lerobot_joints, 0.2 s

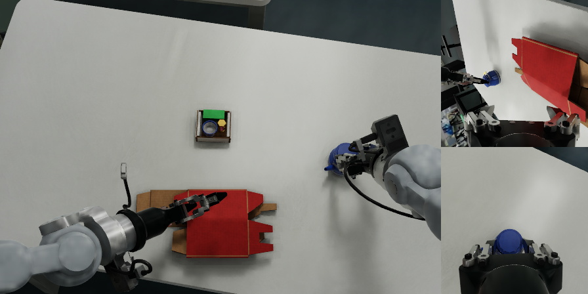R joints 49 38 -111 94 108 -25 6, 584 -267 56, 46 22 -86, 44 -90 1, 45. L joints -17 -33 82 -120 40 12 14, 456 -5 100, 51 -66 -54, -2 63 -78, 89. Camera 104 -50 1204, 38 3 -92, 7 -100 0
{"right_j1.pos": 49.5, "right_j2.pos": 38.3, "right_j3.pos": -111.0, "right_j4.pos": 94.1, "right_j5.pos": 107.6, "right_j6.pos": -25.3, "right_j7.pos": 5.7, "right_grip.pos": 50, "left_j1.pos": -17.0, "left_j2.pos": -32.6, "left_j3.pos": 82.1, "left_j4.pos": -119.5, "left_j5.pos": 39.9, "left_j6.pos": 11.7, "left_j7.pos": 13.6, "left_grip.pos": 99}

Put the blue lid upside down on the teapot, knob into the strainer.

{"right_j1.pos": 49.8, "right_j2.pos": 38.6, "right_j3.pos": -111.6, "right_j4.pos": 94.1, "right_j5.pos": 107.8, "right_j6.pos": -25.0, "right_j7.pos": 5.6, "right_grip.pos": 39, "left_j1.pos": -16.3, "left_j2.pos": -32.5, "left_j3.pos": 81.3, "left_j4.pos": -119.5, "left_j5.pos": 40.1, "left_j6.pos": 11.4, "left_j7.pos": 13.7, "left_grip.pos": 100}
